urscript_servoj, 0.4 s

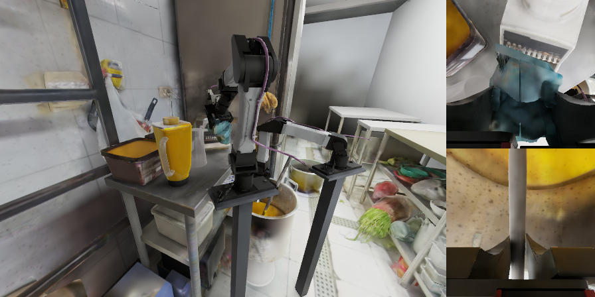R joints 35 171 80 -15 17 -67, 266 -144 292, -3 -39 -92, 96 23 -13, 20. L joints -9 78 58 -30 -14 -15, 347 211 738, 66 14 -74, 20 -98 -1, 73. Camera -411 456 929, 88 -32 -36, -34 -94 0
servoj([0.6136, 2.9827, 1.4025, -0.2536, 0.3025, -1.1776]) # right
rq_move(197) # right
servoj([-0.1544, 1.3590, 1.0205, -0.5278, -0.2443, -0.2559]) # left
rq_move(41) # left

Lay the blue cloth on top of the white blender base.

rq_move(255) # right
servoj([-0.1339, 1.5897, 1.4315, -0.6253, -0.1032, -0.0878]) # left
rq_move(47) # left
